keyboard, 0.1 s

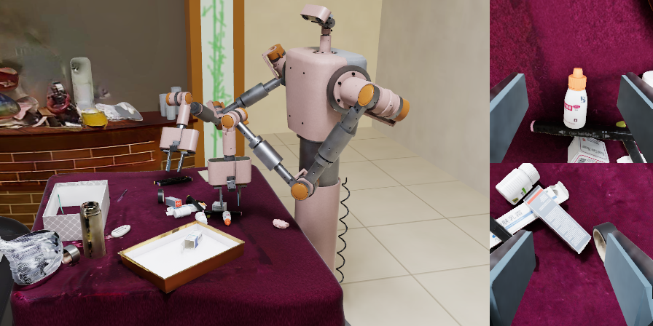R -273 721 1910, -15 83 -54, -97 0 26, 40. L -51 756 1677, 1 100 -1, -99 0 -16, 53. Camera 857, 0 34 94, 100 0 0

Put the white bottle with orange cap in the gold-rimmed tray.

R> a7 w23 i1 L> a3 f4 w11 x1
